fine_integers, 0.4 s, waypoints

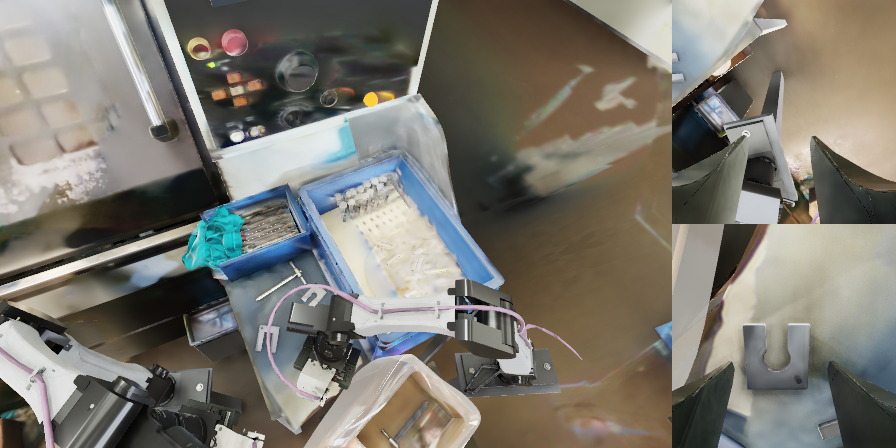R 33 16 126, -45 21 -87, 42 91 0, 71. L -98 213 333, -10 -39 -92, -97 26 -1, 45. Camera -96 4 1068, 46 -2 -89, -6 -100 0
3339,1555,12596,-5617,-25715,-1532,7112,-9798,21306,33317,16972,-22212,3667,4537

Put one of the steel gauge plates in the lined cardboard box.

3127,848,11306,-5601,-25685,-1262,7148,-9789,21301,33318,16958,-22224,3671,4639
